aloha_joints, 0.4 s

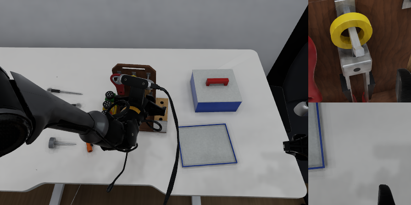R joints -21 68 -23 16 30 -33, 206 -353 157, 33 0 -94, -1 -100 0, 36. L joints -51 123 -51 -50 -44 24, 381 21 123, 84 -21 -50, -25 -97 -2, 15. Camera 9 -10 634, 56 1 -83, 2 -100 0
[-0.884, 2.146, -0.896, -0.872, -0.774, 0.416, 0.16, -0.362, 1.195, -0.395, 0.288, 0.528, -0.574, 0.36]

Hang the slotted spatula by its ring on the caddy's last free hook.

[-0.874, 2.237, -0.902, -0.756, -0.956, 0.280, 0.00, -0.362, 1.195, -0.396, 0.288, 0.528, -0.574, 0.37]
